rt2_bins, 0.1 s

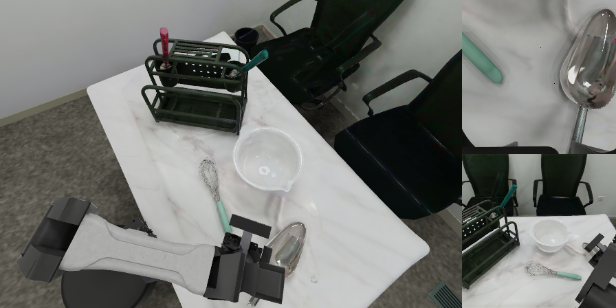R 130 -261 92, 27 -7 -96, 34 -93 16, 65. Camera 136 -215 724, 34 29 -90, 65 -76 0

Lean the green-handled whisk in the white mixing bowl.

0 131 134 128 130 128 135 30
